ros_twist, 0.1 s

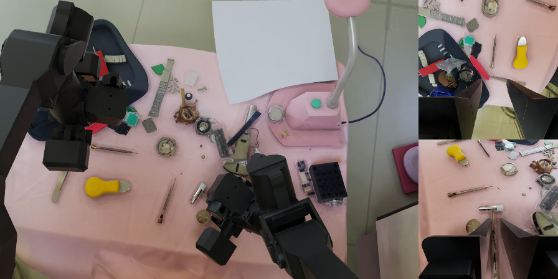R 259 -16 20, 30 62 -73, 89 -45 -2, 13. L 339 210 111, -2 0 -100, -100 -6 2, 37. Camera 84 -25 917, 30 3 -95, 11 -99 0

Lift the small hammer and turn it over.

right_twist: {linear: {x: -0.006, y: -0.001, z: -0.027}, angular: {x: 0.02, y: -0.07, z: -0.02}}
right_gripper: {position: 0.013}
left_twist: {linear: {x: 0.000, y: 0.000, z: 0.000}, angular: {x: 0.00, y: 0.00, z: 0.00}}
left_gripper: {position: 0.036}
